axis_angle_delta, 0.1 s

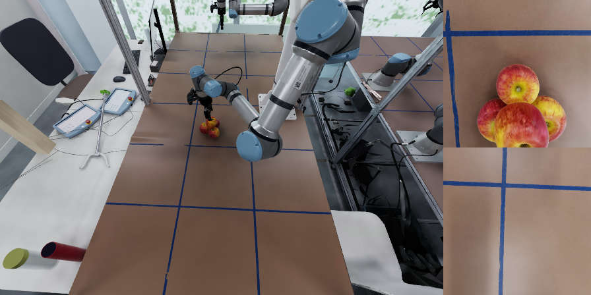R 430 -844 209, -3 -5 -100, 3 -100 5, 88. L 468 261 153, -17 0 -98, -2 -100 0, 87. Camera 370 1104 1006, 2 -57 -82, -100 -3 0

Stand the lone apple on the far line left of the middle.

left position: -0.1 0.1 -1.1; rotation: -0.21 0.05 -0.98 0.1; gripper: 8.7
